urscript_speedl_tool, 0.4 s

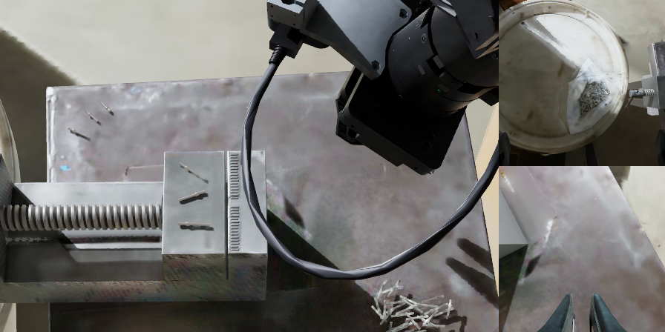R 75 641 373, -36 92 17, 42 0 91, 13. L -348 397 276, 2 87 49, 100 -1 -3, 98. Camera 707, 1 88 47, 100 -1 0

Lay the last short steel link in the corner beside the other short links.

speedl(in_tool([0.001, 0.001, -0.001, 0.00, 0.00, 0.00]), a=5) # right
rq_move(218) # right
speedl(in_tool([0.000, 0.000, 0.000, 0.00, 0.00, 0.00]), a=5) # left
rq_move(0) # left
